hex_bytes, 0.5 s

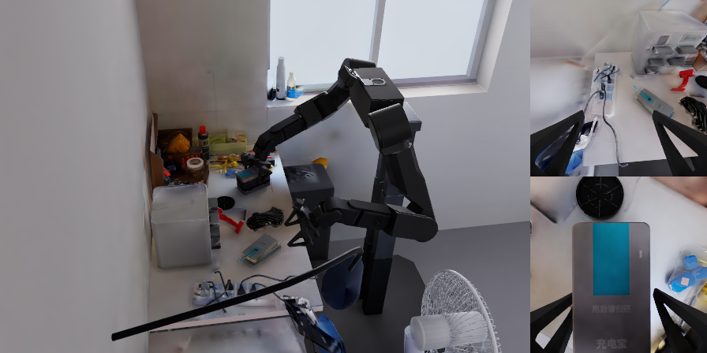R -53 1284 1879, -35 91 -23, -58 -1 82, 99. L 81 1108 1285, -82 56 -5, -7 -1 100, 99. Camera 1337, 0 56 83, 100 0 0

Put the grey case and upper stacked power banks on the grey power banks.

8008037FE7F87E47FE694800800800800800800020
